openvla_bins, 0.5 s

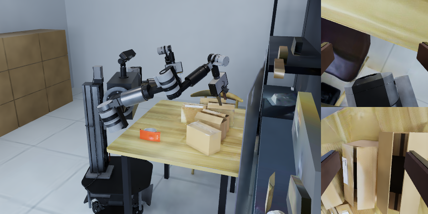R 384 -39 1756, 32 81 50, -58 58 -57, 56. L 140 -215 2455, 21 93 29, -98 18 11, 74. Base. Head -19 45. Camera 828, 0 -94 -34

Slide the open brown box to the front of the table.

159 184 111 149 108 151 190 128 128 128 128 128 128 255 128 128 128 128 128
